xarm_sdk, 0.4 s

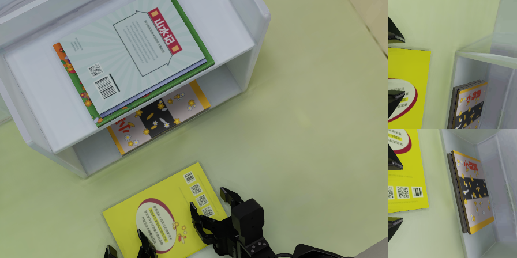R 274 -8 38, 80 23 -56, 12 -97 -23, 63. L 250 170 37, 83 -3 -56, 12 -97 23, 63. Camera 207 45 1086, 20 -7 -98, -33 -94 0
right.set_servo_cartesian([273.9, -8.5, 38.2, -157.8, -53.0, -10.9])
right.set_gripper_position(498)
left.set_servo_cartesian([249.5, 170.3, 37.3, 158.0, -52.9, 24.8])
left.set_gripper_position(497)

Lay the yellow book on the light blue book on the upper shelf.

right.set_servo_cartesian([274.6, -8.9, 22.6, -158.1, -53.0, -10.7])
right.set_gripper_position(494)
left.set_servo_cartesian([251.3, 170.2, 21.0, 158.6, -52.7, 24.0])
left.set_gripper_position(488)
